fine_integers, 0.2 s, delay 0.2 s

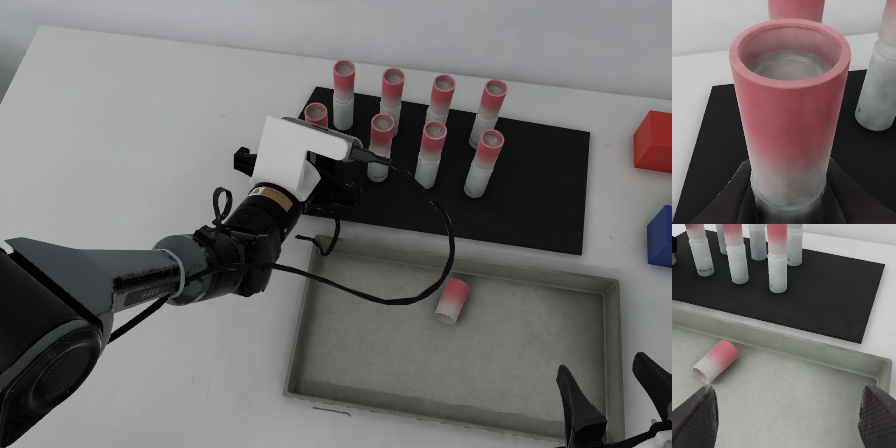R 269 -205 146, 86 29 -42, 32 -95 0, 59. L 529 82 38, 90 -20 -39, -21 -98 3, 23. Camera 91 -12 681, 47 8 -88, 17 -99 0
26900,-20467,14634,-24725,-4093,-15869,5934,52857,8205,3771,24925,-2305,16497,2314

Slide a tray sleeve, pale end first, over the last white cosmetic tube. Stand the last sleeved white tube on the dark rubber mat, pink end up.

27121,-20483,14819,-24731,-4065,-15906,5963,52699,7173,3799,24716,-3234,16564,1142
